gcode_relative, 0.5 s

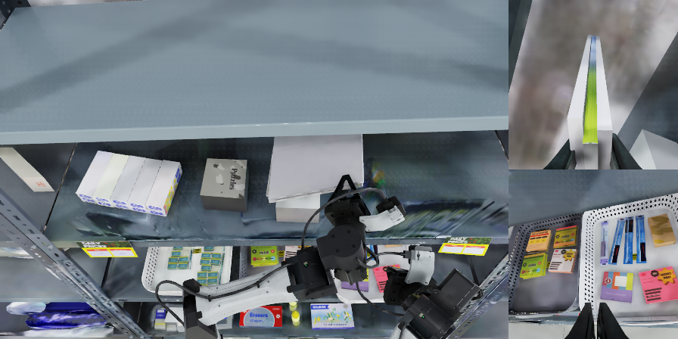R 161 -216 305, 78 26 -56, 9 -95 -30, 6. L 243 -101 535, 100 -4 6, 4 -40 -91, 20. Camera -254 1 1240, 60 10 -79, 6 -99 -8

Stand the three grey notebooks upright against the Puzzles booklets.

T1 G91 G1 X-2.1 Y38.0 Z43.7 A-1.7 B-4.2 C15.2 S5.3
T2 G91 G1 X5.9 Y29.0 Z3.9 A-13.2 B1.9 C1.7 S0.0
